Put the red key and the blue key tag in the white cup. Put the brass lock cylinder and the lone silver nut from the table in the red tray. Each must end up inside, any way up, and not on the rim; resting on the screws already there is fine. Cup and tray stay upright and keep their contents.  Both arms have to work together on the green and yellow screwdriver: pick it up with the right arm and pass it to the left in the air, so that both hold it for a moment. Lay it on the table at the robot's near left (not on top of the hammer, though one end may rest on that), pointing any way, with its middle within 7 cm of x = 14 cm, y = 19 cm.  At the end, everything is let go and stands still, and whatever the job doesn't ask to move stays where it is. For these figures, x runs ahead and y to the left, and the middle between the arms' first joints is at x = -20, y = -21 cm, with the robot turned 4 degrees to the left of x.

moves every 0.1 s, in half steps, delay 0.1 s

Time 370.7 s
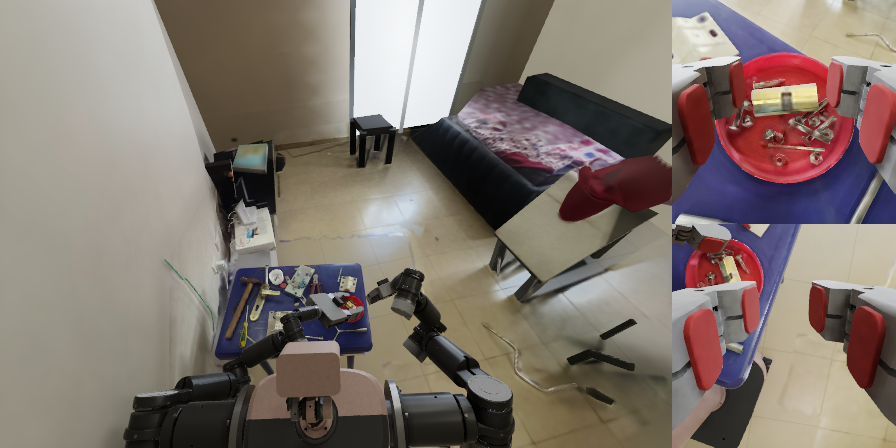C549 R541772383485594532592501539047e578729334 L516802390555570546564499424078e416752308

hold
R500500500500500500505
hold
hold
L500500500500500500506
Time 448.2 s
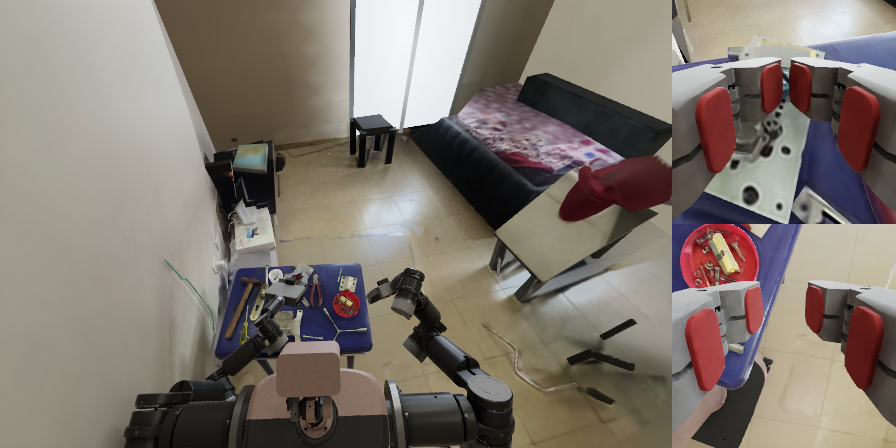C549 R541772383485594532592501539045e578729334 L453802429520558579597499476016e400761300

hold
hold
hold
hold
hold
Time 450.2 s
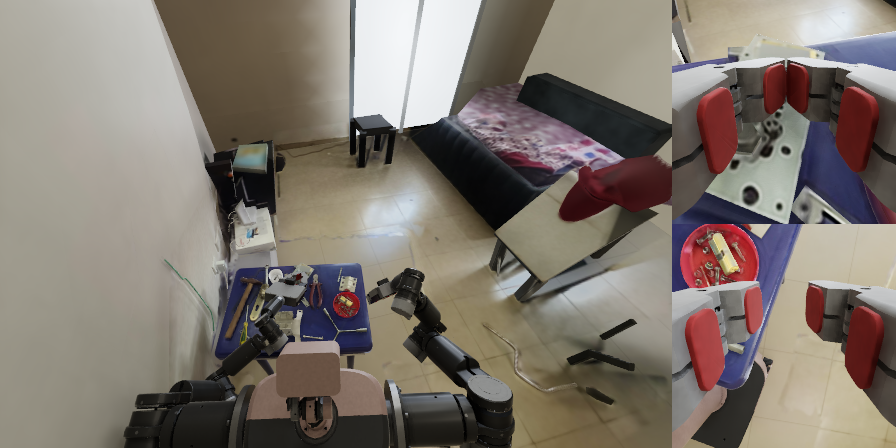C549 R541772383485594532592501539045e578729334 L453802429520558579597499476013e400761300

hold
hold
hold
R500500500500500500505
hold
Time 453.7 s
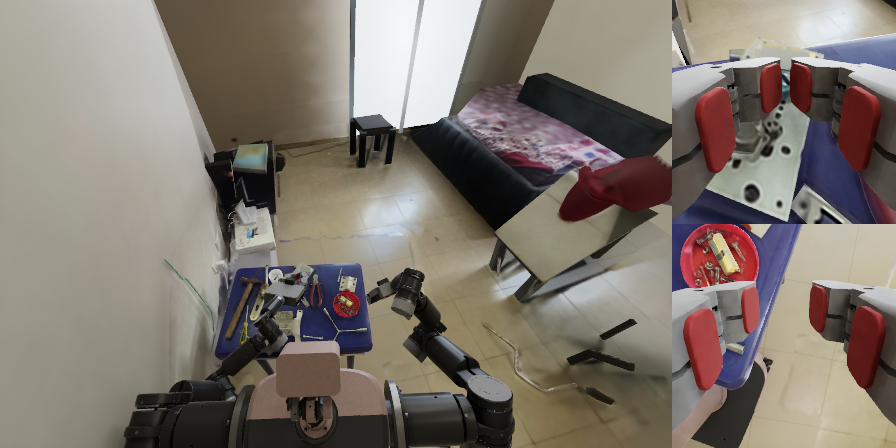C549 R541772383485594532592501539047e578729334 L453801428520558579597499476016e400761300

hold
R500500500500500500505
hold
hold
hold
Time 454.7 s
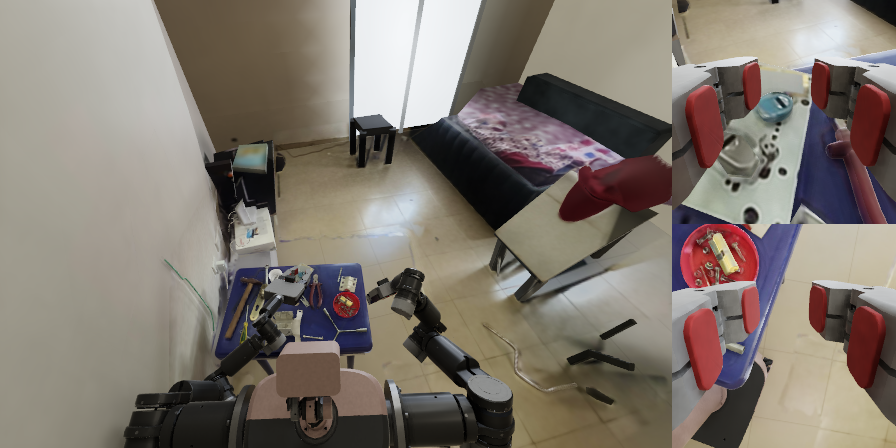C549 R541772383485594532592501539047e578729334 L455796432523551583596500473051e398762300

L495506504
R500500500500500500506
L500500500500500500505
hold
hold
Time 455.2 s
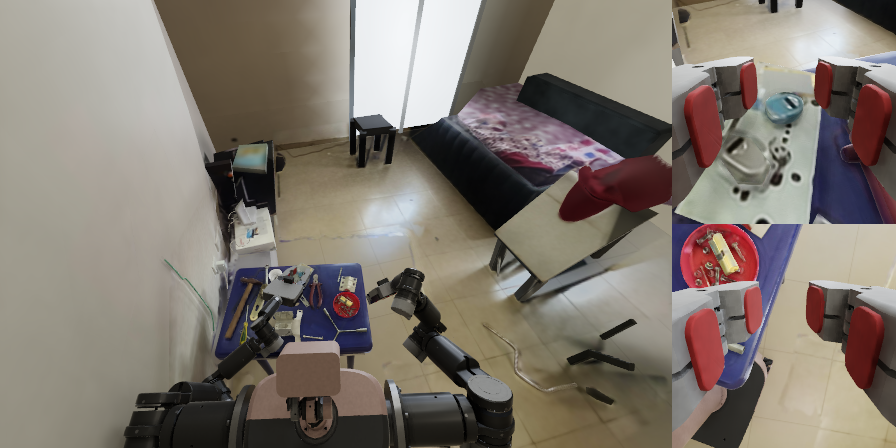C549 R541772383485594532592501539045e578729334 L453798433524549584596501472051e396763298

L500500500500500500505
hold
hold
R500500500500500500505 L500500500500500500505
hold
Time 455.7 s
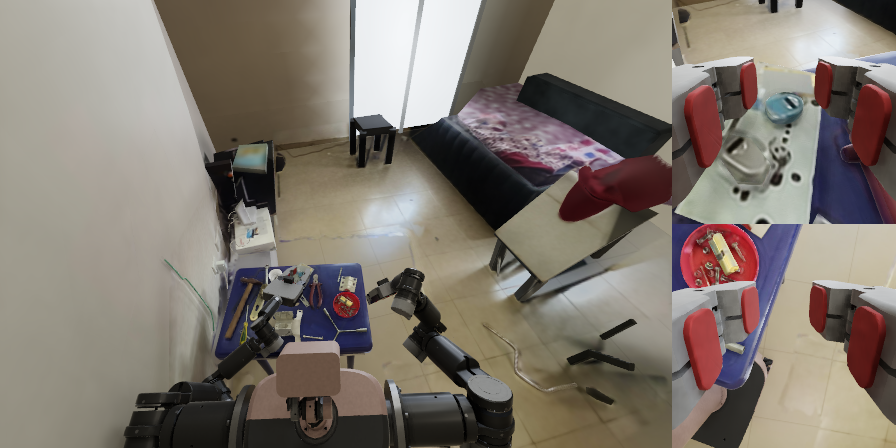C549 R541772383485594532592501539047e578729334 L453798433524549584596501472054e396763298

hold
R500500500500500500505 L500500500500500500506
hold
hold
L500500500500500500505
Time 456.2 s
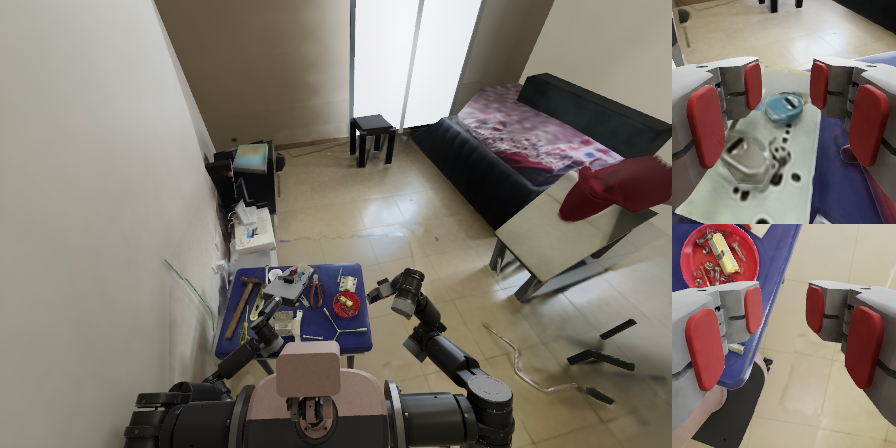C549 R541772383485594532592501539046e578729334 L453798433524549584596501472053e396763298

hold
hold
L500500500500500500505
R500500500500500500505
hold
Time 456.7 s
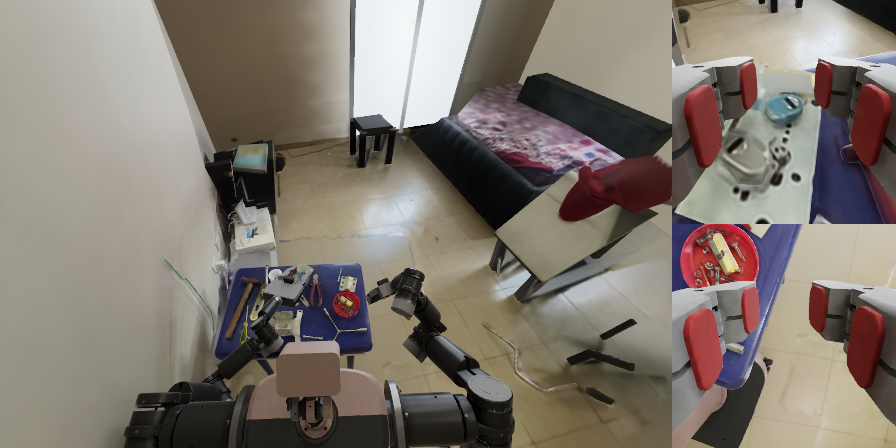C549 R541772383485594532592501539047e578729334 L453798433524549584596501472047e396763298

L500500500500500500505
R500500500500500500505
hold
L500500500500500500505
hold
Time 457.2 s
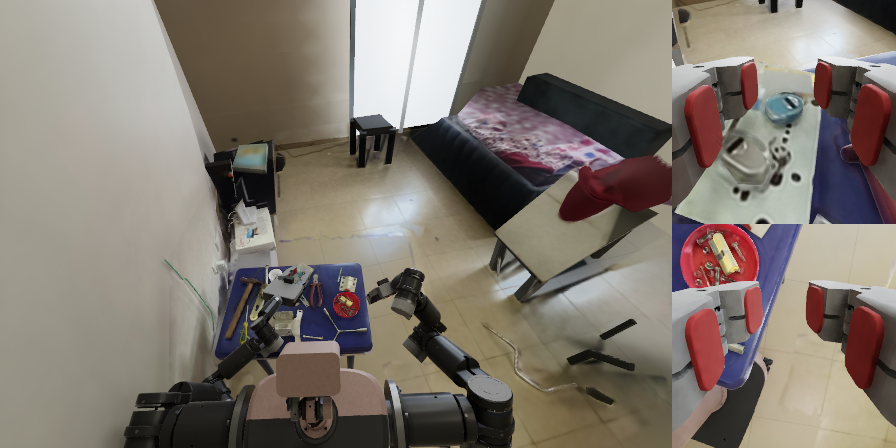C549 R541772383485594532592501539045e578729334 L453798433524549584596501472054e396763298

hold
hold
hold
R500500500500500500505
hold
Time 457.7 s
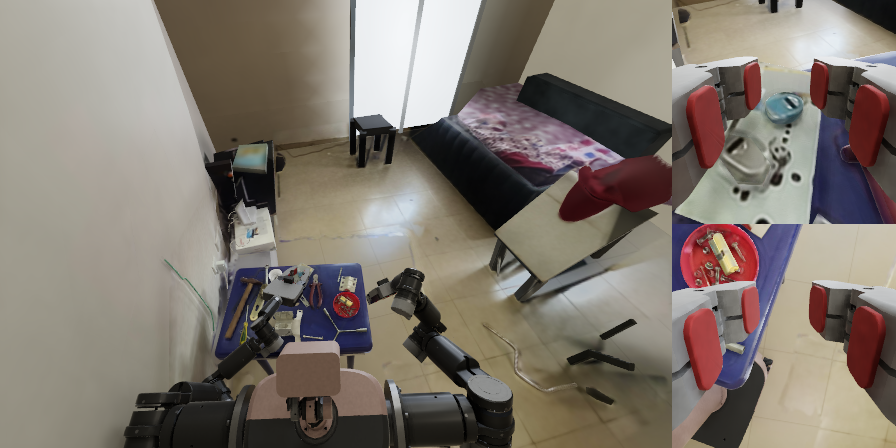C549 R541772383485594532592501539048e578729334 L453798433524549584596501472051e396763298

hold
R500500500500500500505
L500500500500500500505
hold
hold
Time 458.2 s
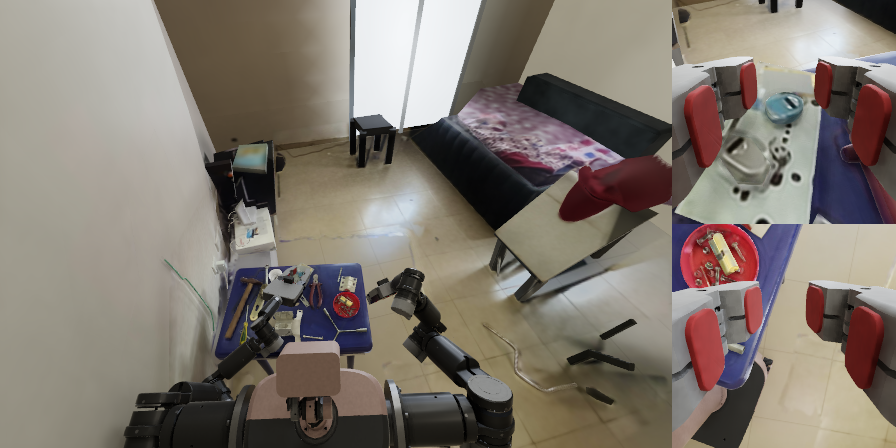C549 R541772383485594532592501539046e578729334 L453798433524549584596501472048e396763298

hold
hold
hold
R500500500500500500505 L500498500500500500505
hold
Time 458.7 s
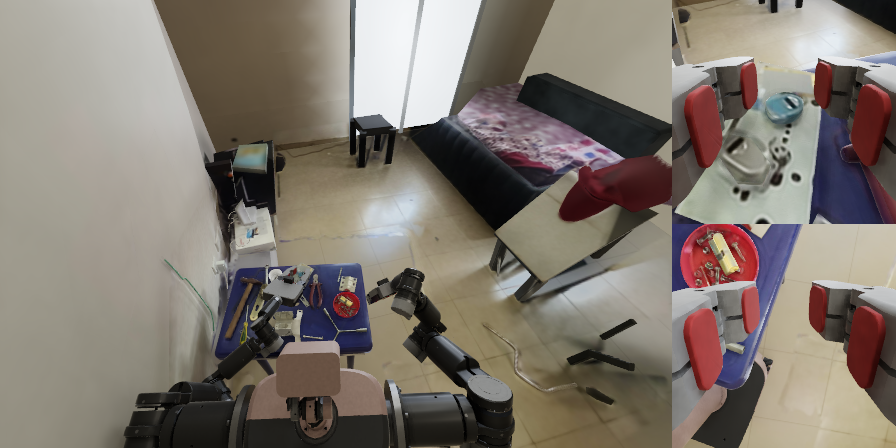C549 R541772383485594532592501539048e578729334 L453798433524549584596500472055e396763298

hold
R500500500500500500505 L500500500500500500505
hold
hold
L500500500500500500507
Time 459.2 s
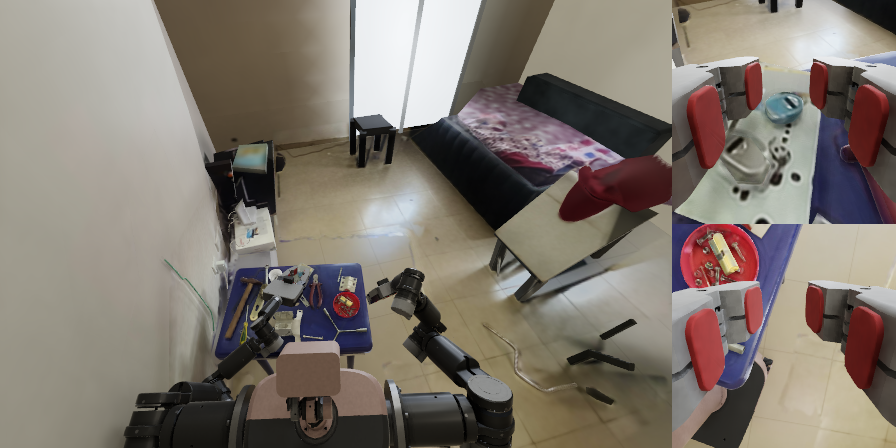C549 R541772383485594532592501539046e578729334 L453798433524549584596500472054e396763298

hold
hold
L500500500500500500506
R500500500500500500505
L499508498
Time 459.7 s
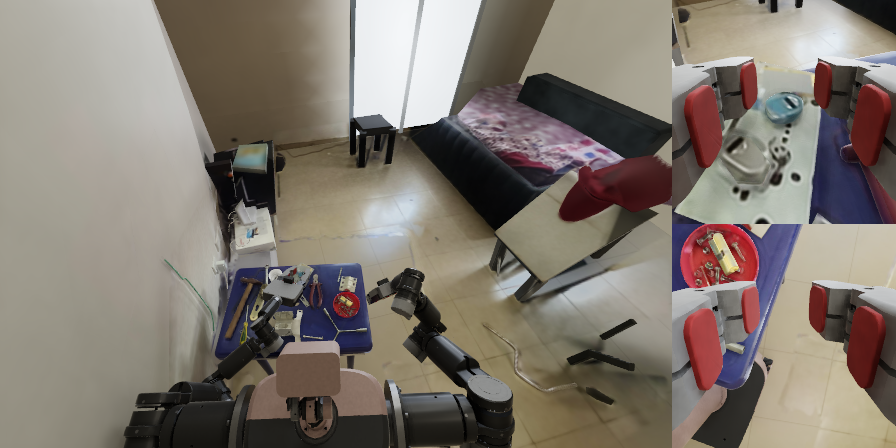C549 R541772383485594532592501539047e578729334 L453798433524549584596500472047e396763298

L499514496500500500509
R500500500500500500505 L499514496
L499514496
L499506498500500500507
hold
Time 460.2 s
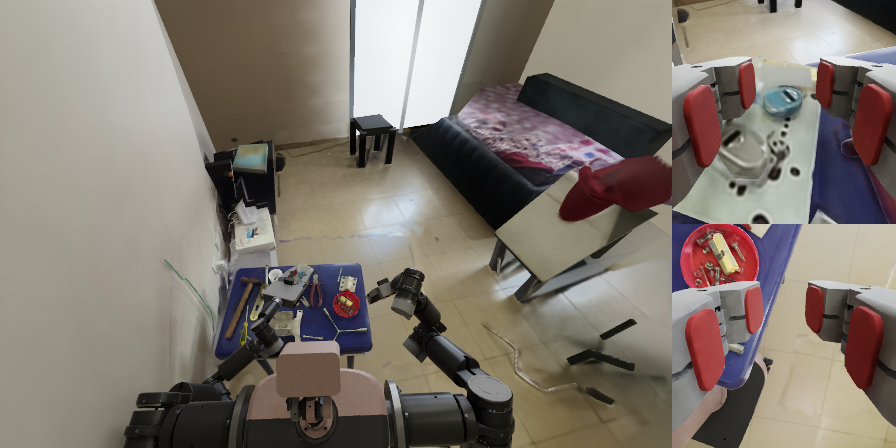C549 R541772383485594532592501539047e578729334 L453800432524549584596500472057e396763297

hold
L500500500500500500507
hold
R500500500500500500505
L500500500500500500507
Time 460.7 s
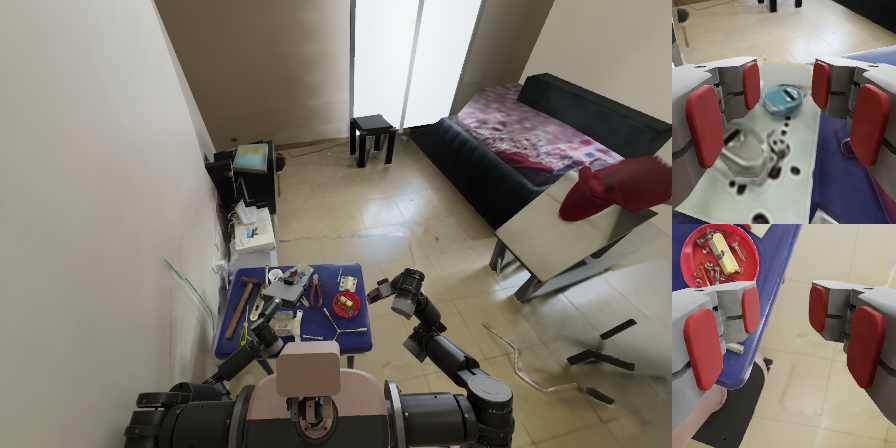C549 R541772383485594532592501539048e578729334 L453801432524549584596500472054e395764296

hold
R500500500500500500505
L500500500500500500507
hold
hold
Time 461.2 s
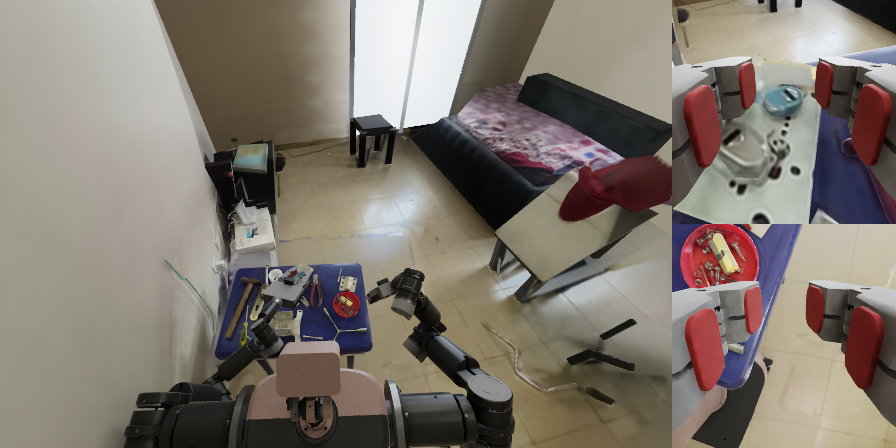C549 R541772383485594532592501539045e578729334 L453801432524549584596500472053e395764296

L500500500500500500507
hold
hold
L500500500500500500507
hold
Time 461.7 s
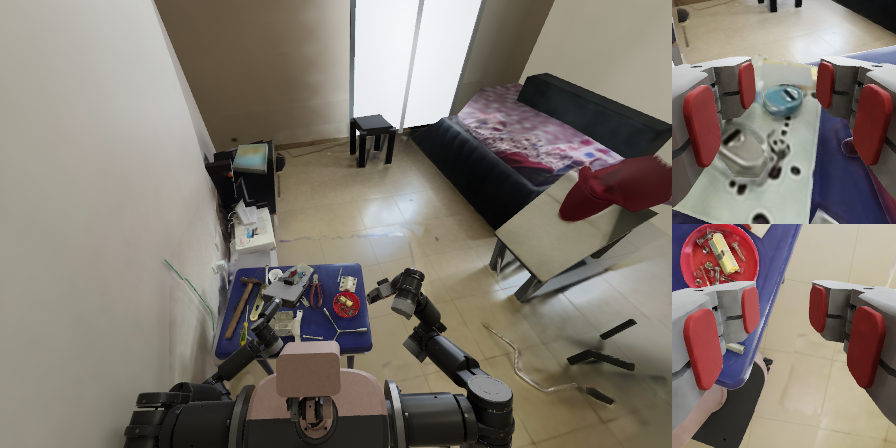C549 R541772383485594532592501539048e578729334 L453801432524549584596500472057e395764296

hold
R500500500500500500505 L500500500500500500507
hold
hold
R500500500500500500505 L500500500500500500508
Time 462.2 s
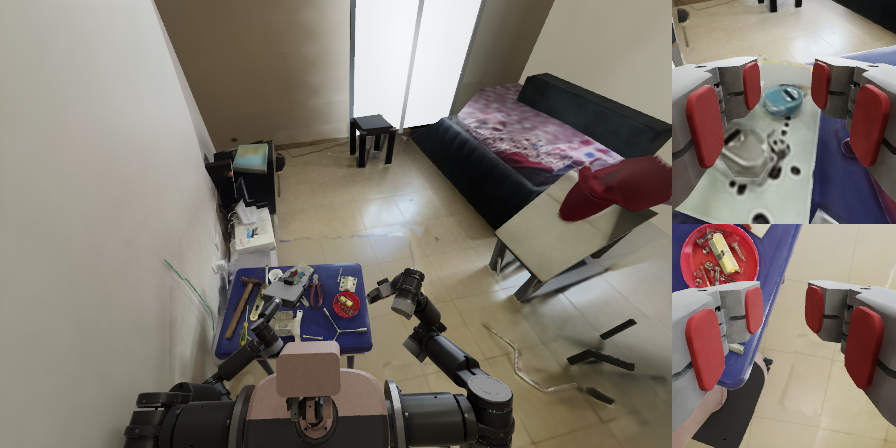C549 R541772383485594532592501539047e578729334 L453801432524549584596500472058e395764296

hold
hold
L500502500500500500507
L499502498
hold
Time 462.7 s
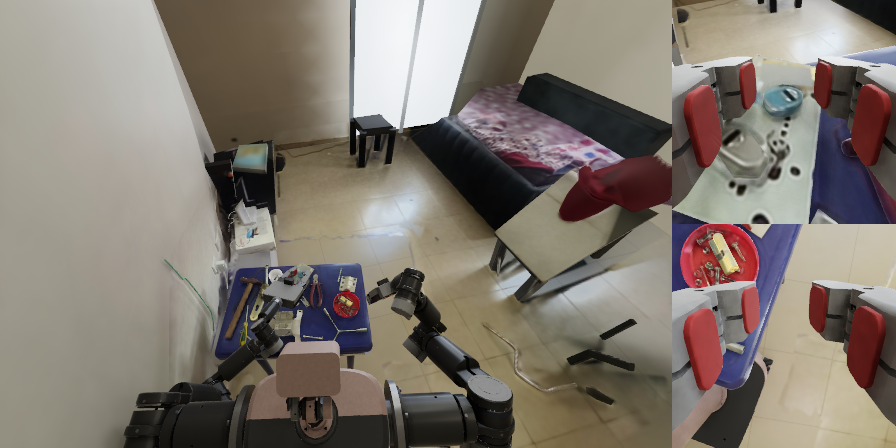C549 R541772383485594532592501539045e578729334 L453801432524549584596500472050e395764296

L498502499500500500507
R500500500500500500505 L498502499
L499504498
L499504498499500498507
R500500500500500500505
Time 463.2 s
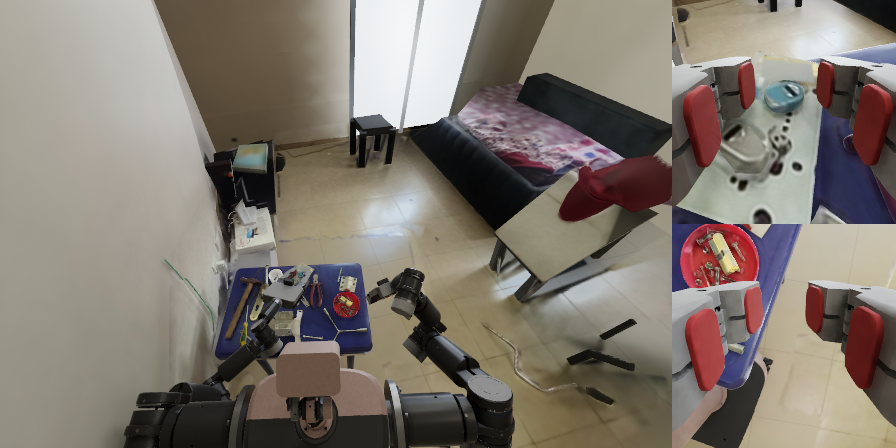C549 R541772383485594532592501539048e578729334 L453801432524549584596500472056e395764296

L498502501
L500502500500500500507
L500502500
L500504500
L500504500500500500507
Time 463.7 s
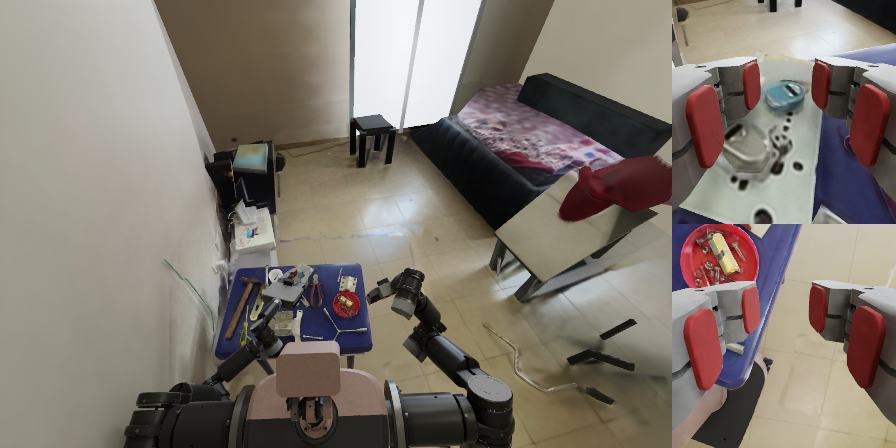C549 R541772383485594532592501539044e578729334 L453802432525549584596500472058e395764296

hold
R500500500500500500505
L500504500
hold
R500500500500500500505 L500504500
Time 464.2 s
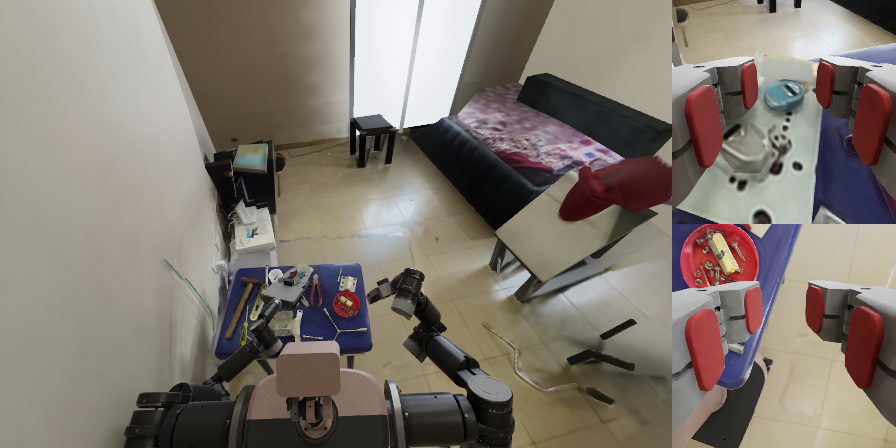C549 R541772383485594532592501539045e578729334 L453802432525548584596500472056e395764296

hold
L500504500
L500504500
hold
L500500500
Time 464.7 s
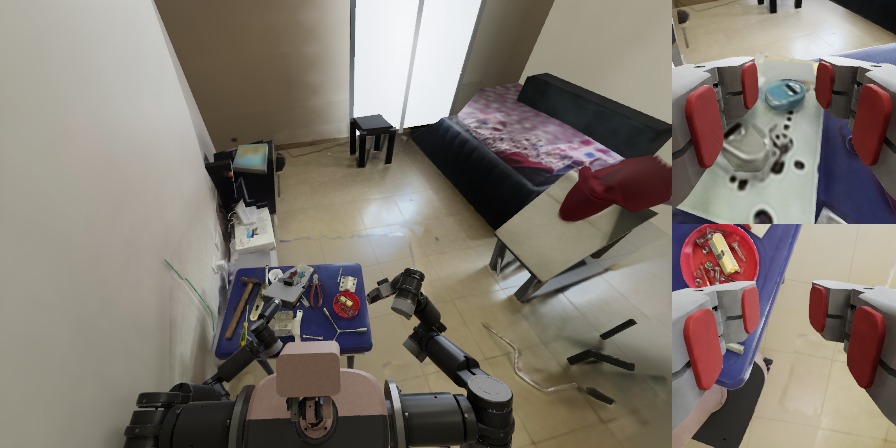C549 R541772383485594532592501539046e578729334 L453802432525548584596501472055e395764296

hold
R500500500500500500505 L500500500
hold
hold
hold
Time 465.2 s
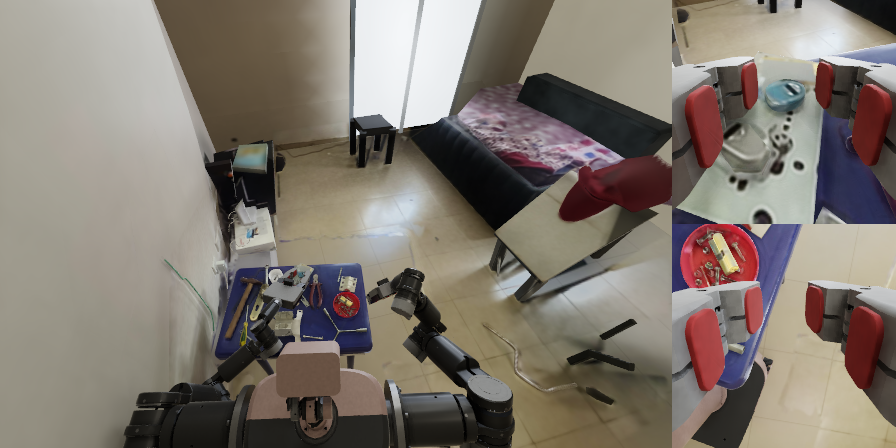C549 R541772383485594532592501539044e578729334 L453802432525548584596500472055e395764296

hold
hold
hold
R500500500500500500505
hold
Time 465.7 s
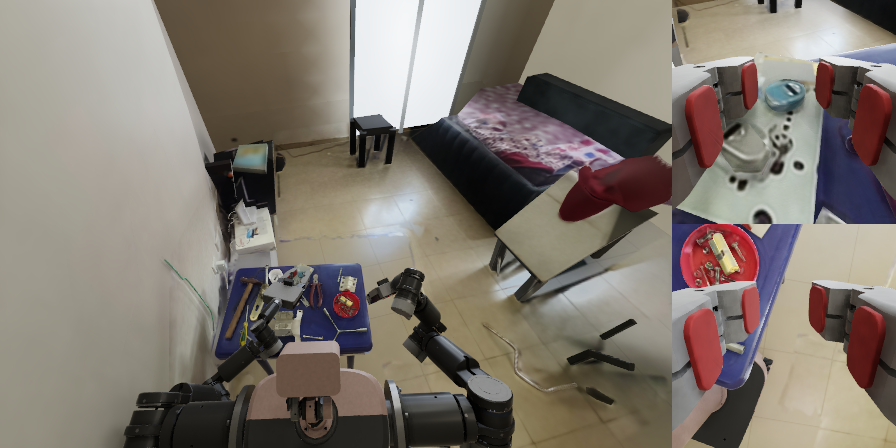C549 R541772383485594532592501539047e578729334 L453802432525548584596500472055e395764296

hold
R500500500500500500505
hold
hold
R500500500500500500505
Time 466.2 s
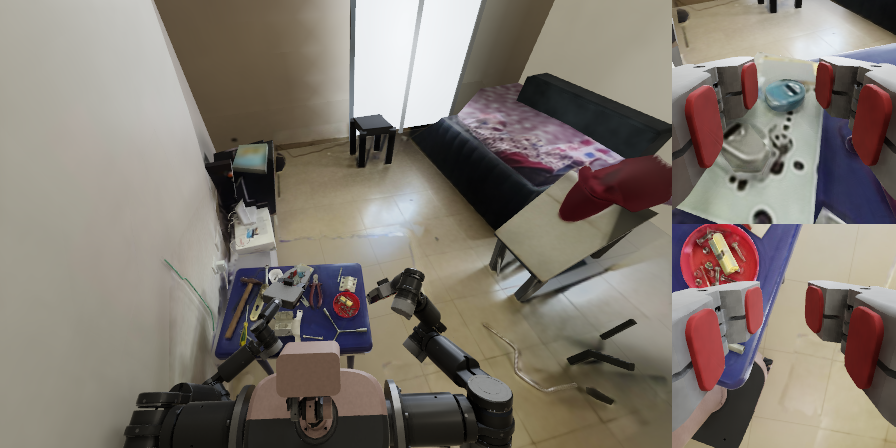C549 R541772383485594532592501539047e578729334 L453802432525548584596500472055e395764296

hold
hold
hold
hold
hold
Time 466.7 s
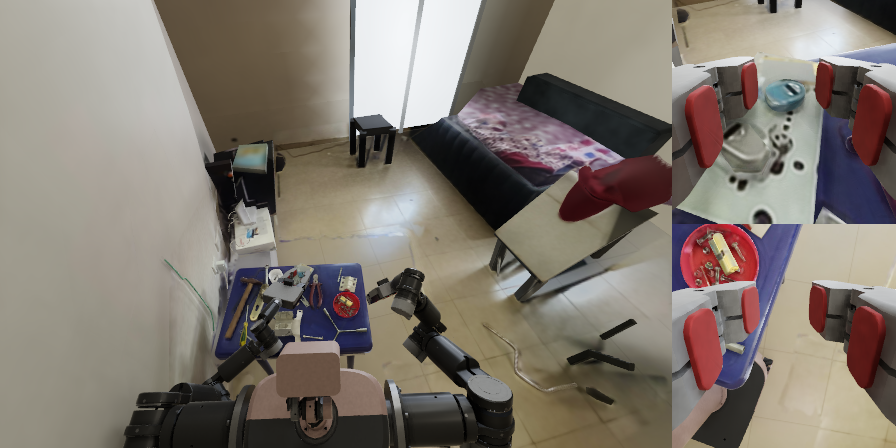C549 R541772383485594532592501539045e578729334 L453802432525548584596500472055e395764296

hold
R500500500500500500505
hold
hold
hold
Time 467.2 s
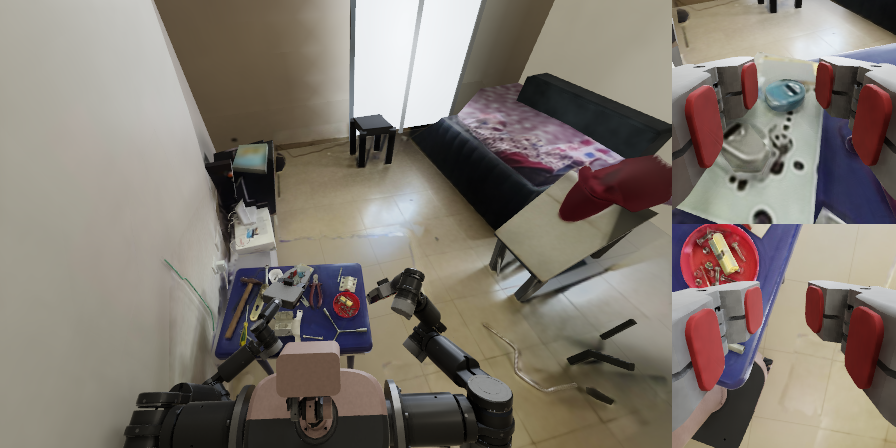C549 R541772383485594532592501539045e578729334 L453802432525548584596500472055e395764296

hold
hold
hold
hold
hold
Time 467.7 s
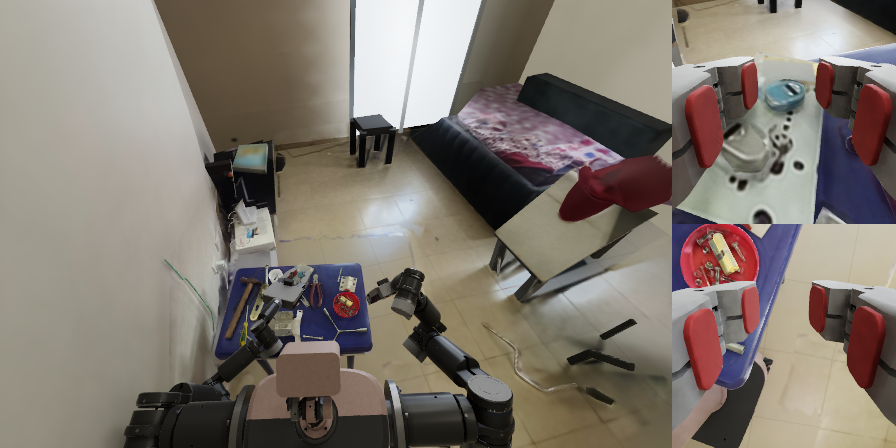C549 R541772383485594532592501539046e578729334 L453802432525548584596500472055e395764296

hold
R500500500500500500506
hold
hold
hold
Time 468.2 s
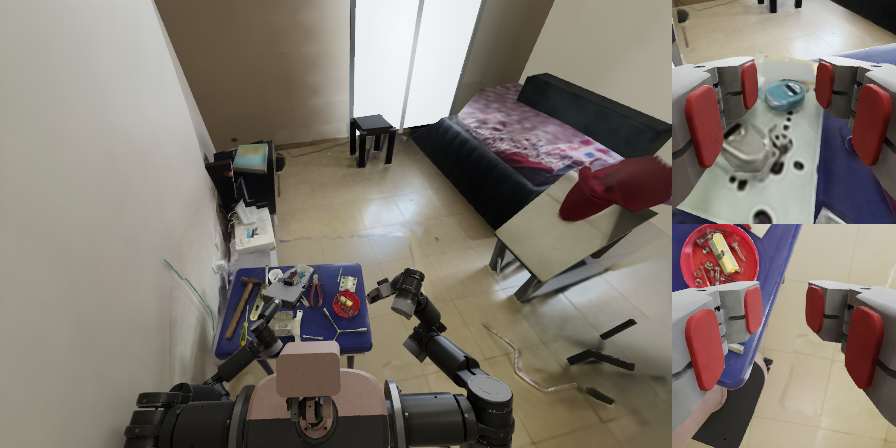C549 R541772383485594532592501539048e578729334 L453802432525548584596500472055e395764296

hold
hold
hold
hold
hold
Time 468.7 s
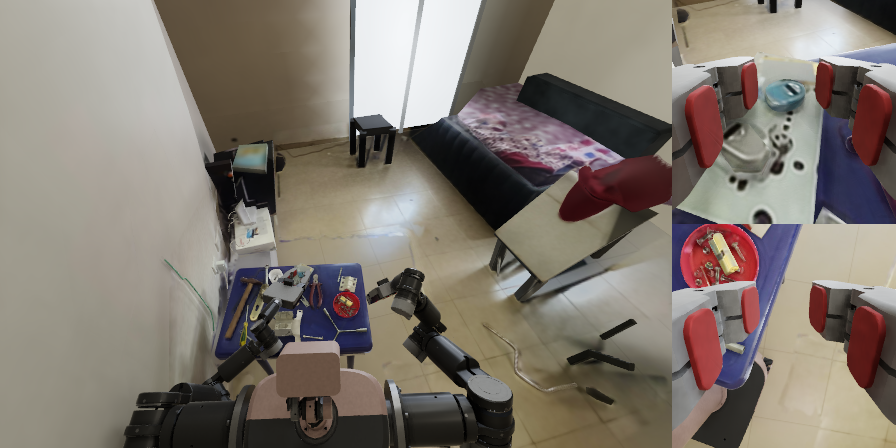C549 R541772383485594532592501539045e578729334 L453802432525548584596500472055e395764296

L502500499501500502493
L502502499501500504493
hold
hold
R500500500500500500505
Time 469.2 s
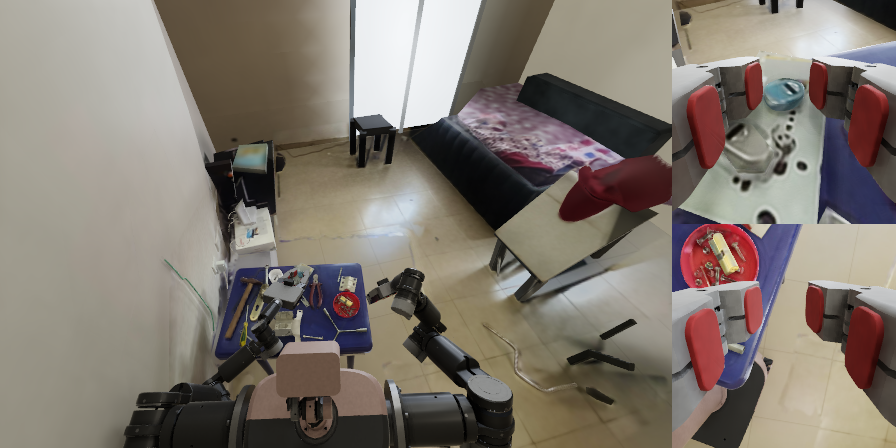C549 R541772383485594532592501539048e578729334 L452802432524548584596502472046e395764296

hold
hold
hold
hold
hold
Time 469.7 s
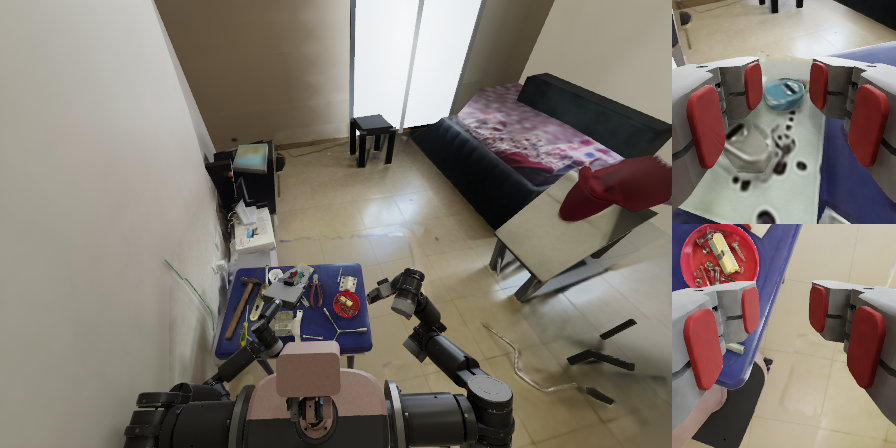C549 R541772383485594532592501539044e578729334 L453802432524548584596502472046e395764296

hold
R500500500500500500505
hold
hold
R500500500500500500505
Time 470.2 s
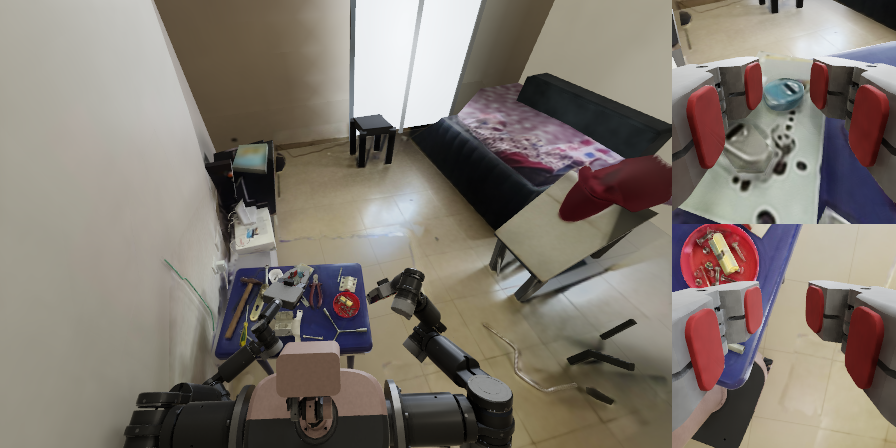C549 R541772383485594532592501539048e578729334 L453802432524548584596502472046e395764296

hold
hold
hold
hold
hold
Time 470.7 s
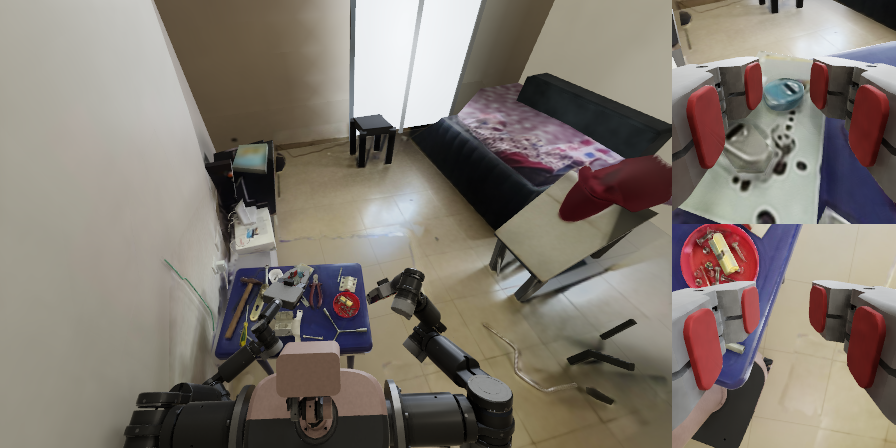C549 R541772383485594532592501539046e578729334 L453802432524548584596502472046e395764296

hold
R500500500500500500505
hold
hold
R500500500500500500505
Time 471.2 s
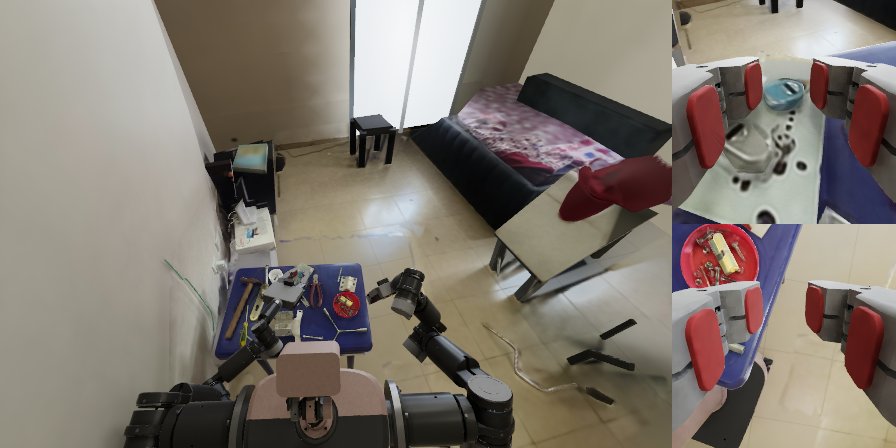C549 R541772383485594532592501539047e578729334 L453802432524548584596502472046e395764296

hold
hold
hold
hold
hold
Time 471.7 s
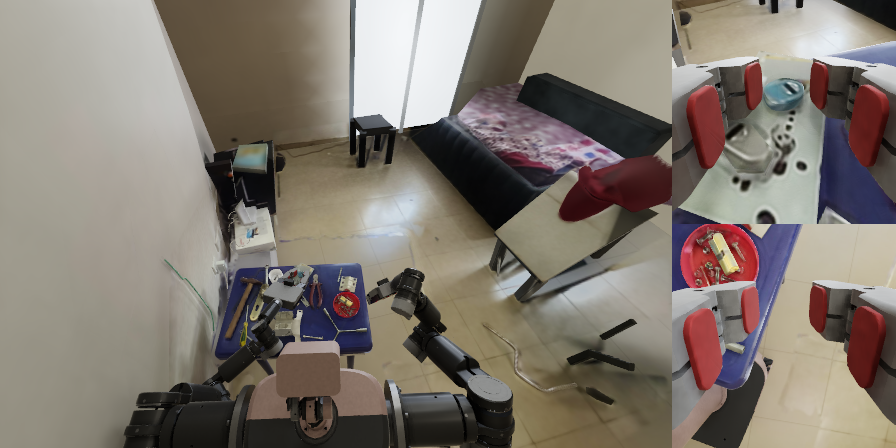C549 R541772383485594532592501539047e578729334 L453802432524548584596502472046e395764296

hold
R500500500500500500505
hold
hold
hold
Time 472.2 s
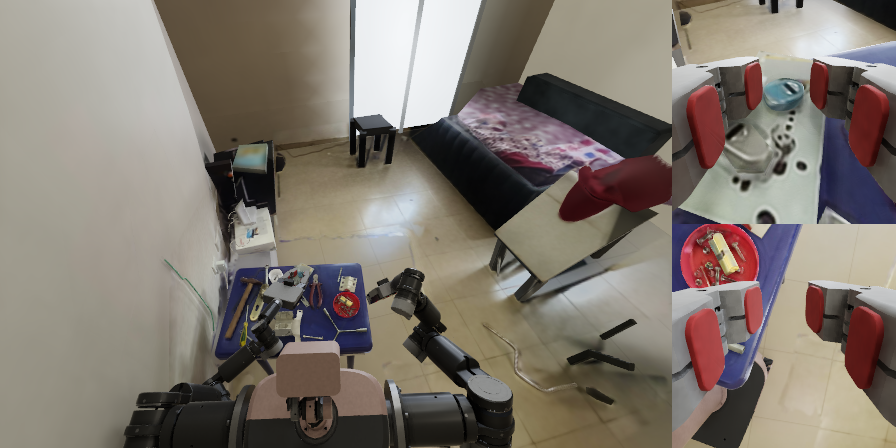C549 R541772383485594532592501539045e578729334 L453802432524548584596502472046e395764296

hold
hold
hold
hold
hold
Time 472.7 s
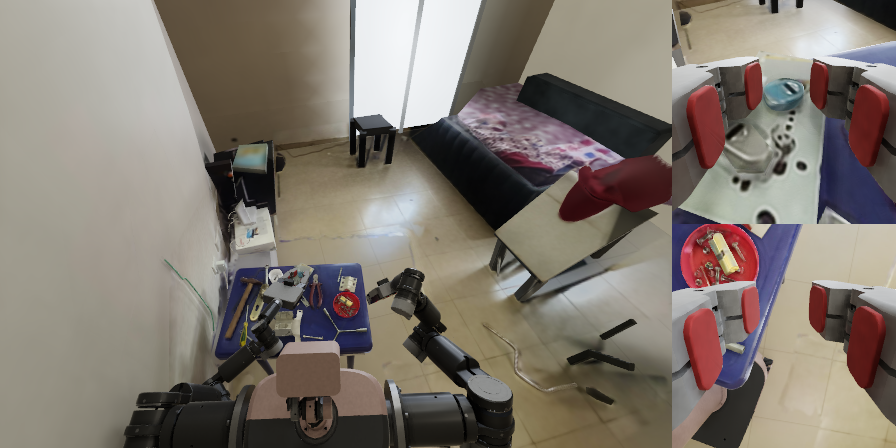C549 R541772383485594532592501539046e578729334 L453802432524548584596502472046e395764296

hold
R500500500500500500505
hold
hold
hold
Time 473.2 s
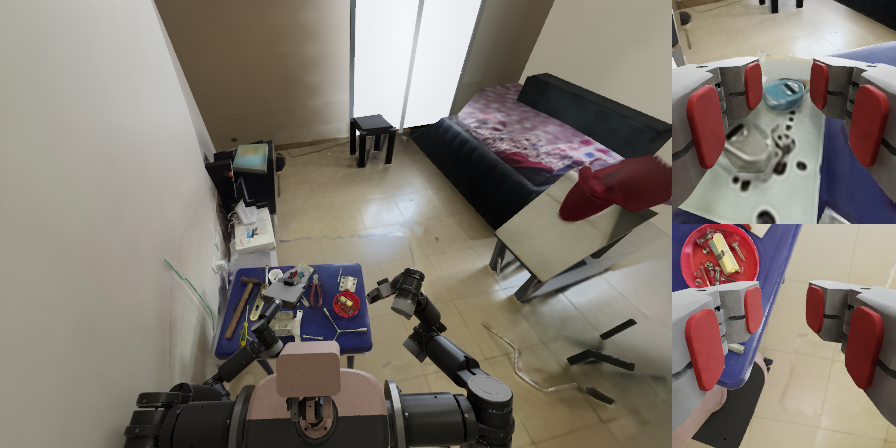C549 R541772383485594532592501539046e578729334 L453802432524548584596502472046e395764296

hold
hold
hold
R500500500500500500506
hold
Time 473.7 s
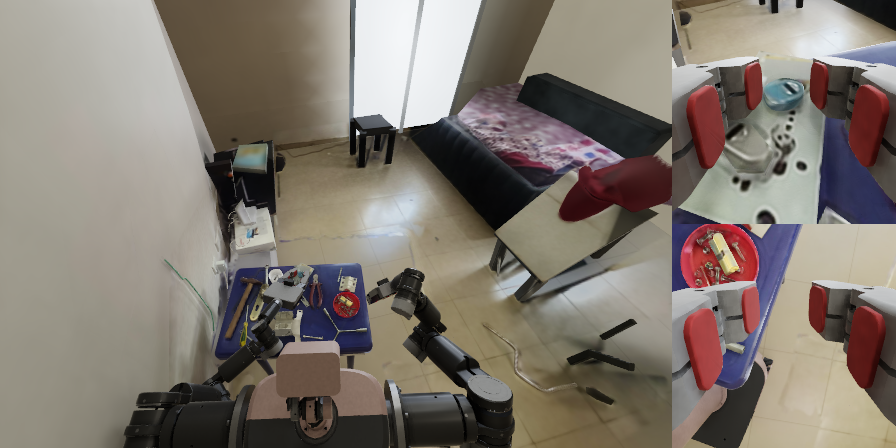C549 R541772383485594532592501539048e578729334 L453802432524548584596502472046e395764296

hold
hold
hold
hold
hold
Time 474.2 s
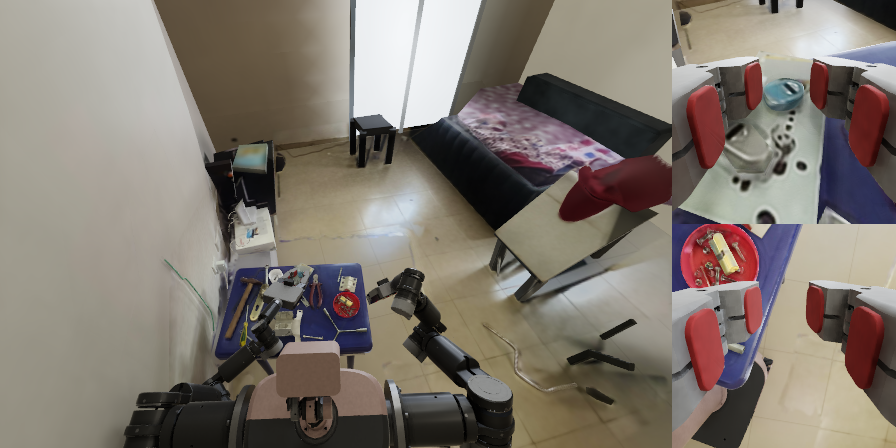C549 R541772383485594532592501539046e578729334 L453802432524548584596502472046e395764296

hold
hold
hold
R500500500500500500505
hold
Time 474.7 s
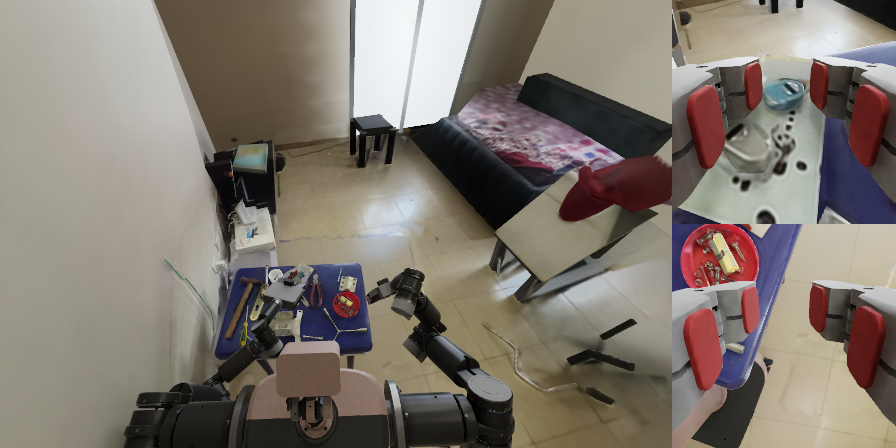C549 R541772383485594532592501539048e578729334 L453802432524548584596502472046e395764296

L500500500501500504500
L500502500502500506500
hold
hold
hold
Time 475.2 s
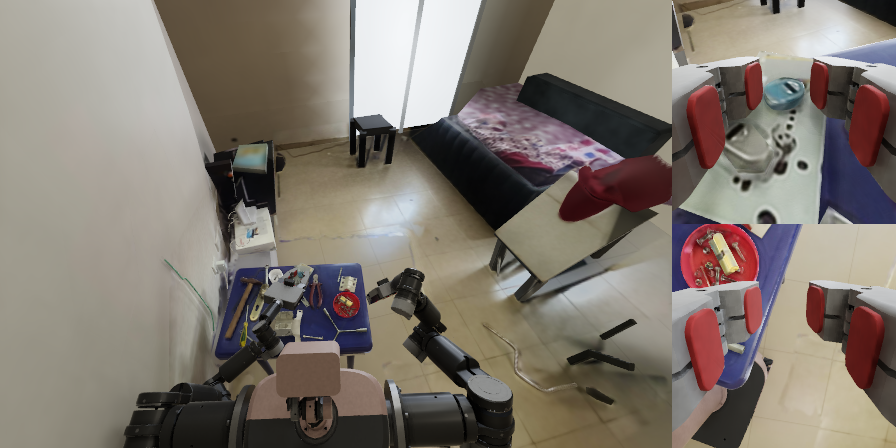C549 R541772383485594532592501539045e578729334 L452802432523548585596505472046e396764296

hold
hold
hold
R500500500500500500505
hold
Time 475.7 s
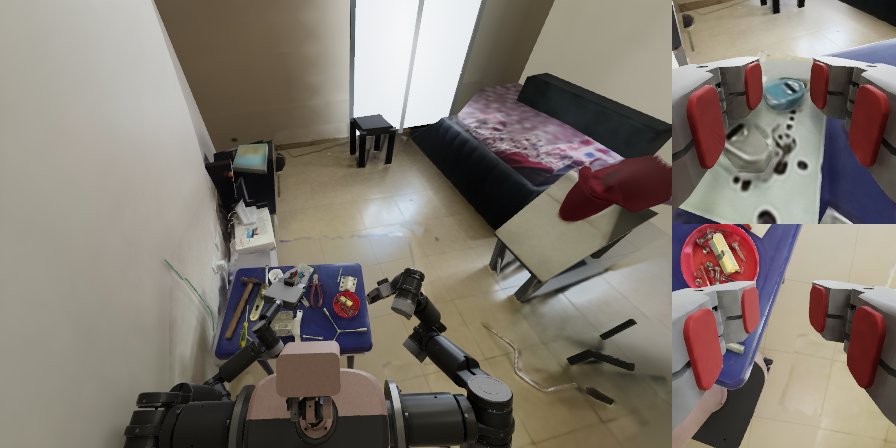C549 R541772383485594532592501539048e578729334 L452802432523548585596505472046e396764296

hold
hold
hold
hold
hold
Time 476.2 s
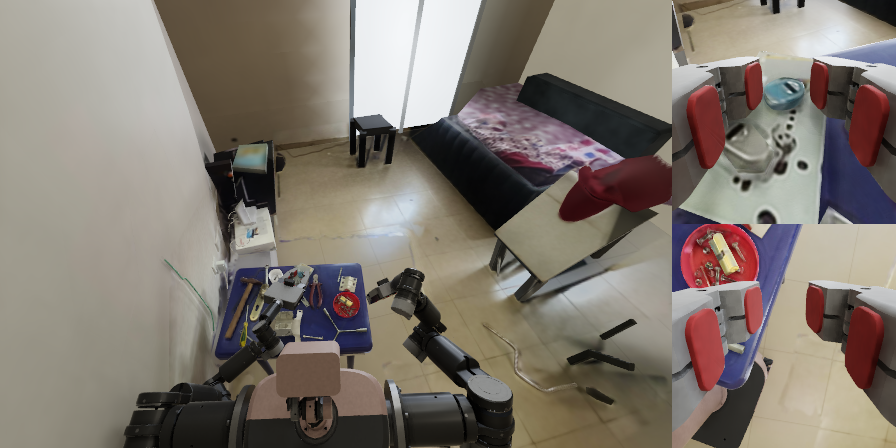C549 R541772383485594532592501539045e578729334 L452802432523548585596505472046e396764296

hold
hold
hold
hold
hold
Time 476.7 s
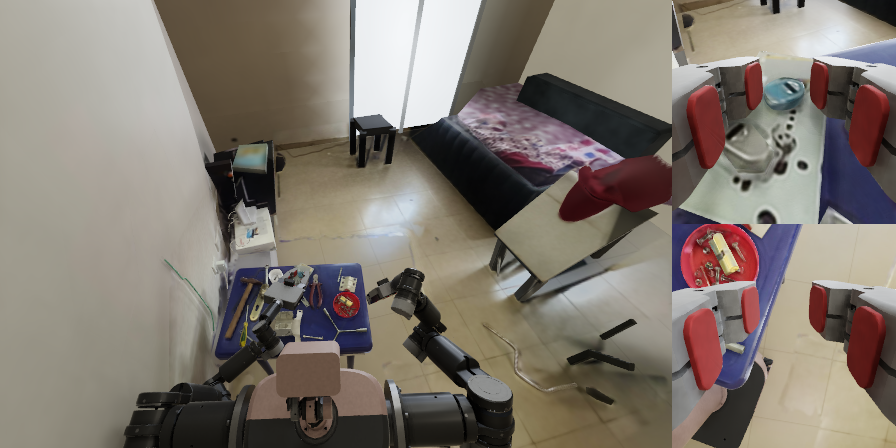C549 R541772383485594532592501539048e578729334 L452802432523548585596505472046e396764296

hold
R500500500500500500505
hold
hold
hold
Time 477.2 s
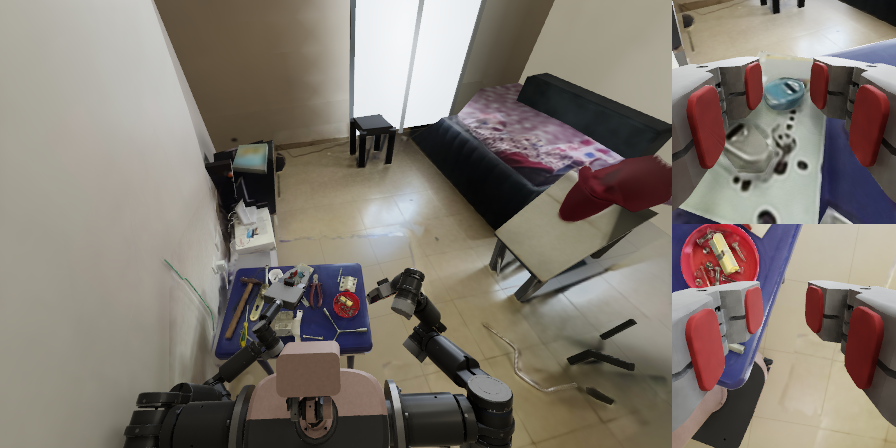C549 R541772383485594532592501539046e578729334 L452802432523548585596505472046e396764296

hold
hold
hold
hold
hold
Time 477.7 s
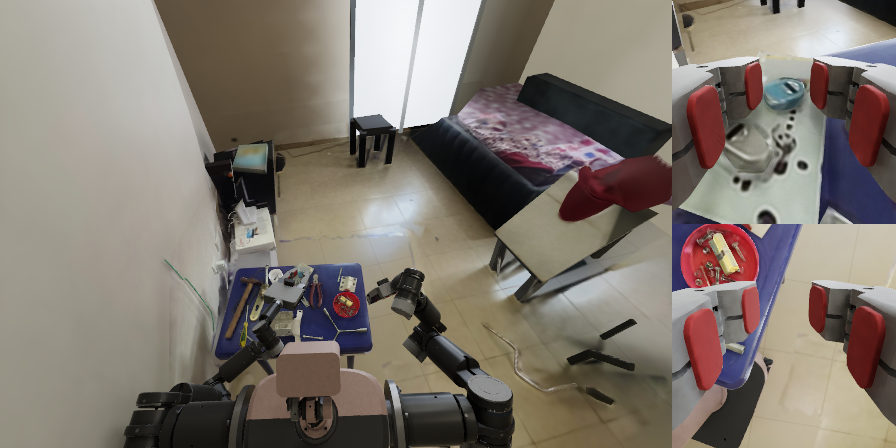C549 R541772383485594532592501539047e578729334 L452802432523548585596505472046e396764296

hold
R500500500500500500506
hold
hold
hold
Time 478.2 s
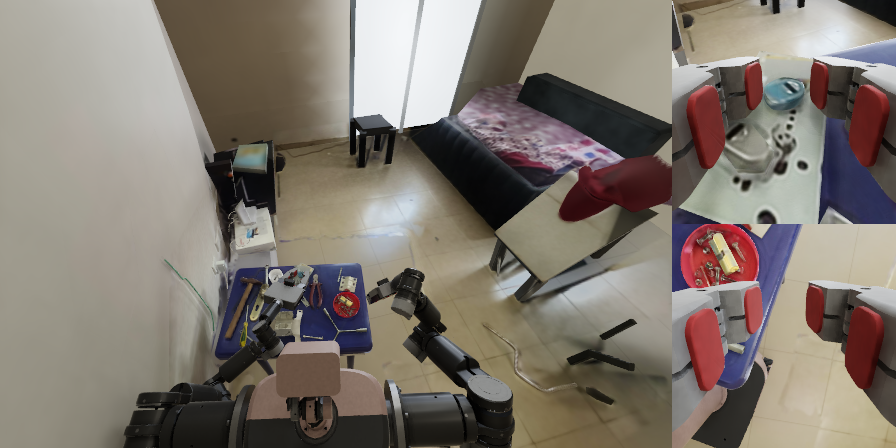C549 R541772383485594532592501539048e578729334 L452802432523548585596505472046e396764296

hold
hold
hold
hold
hold
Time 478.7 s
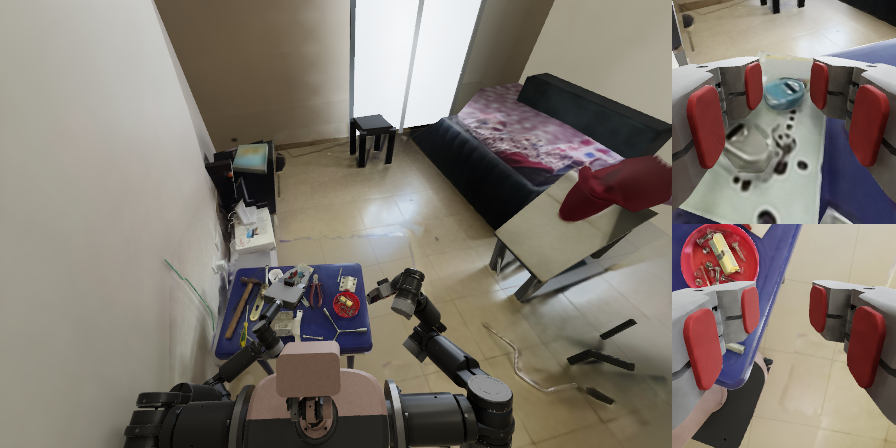C549 R541772383485594532592501539047e578729334 L452802432523548585596505472046e396764296

hold
R500500500500500500505
hold
hold
hold
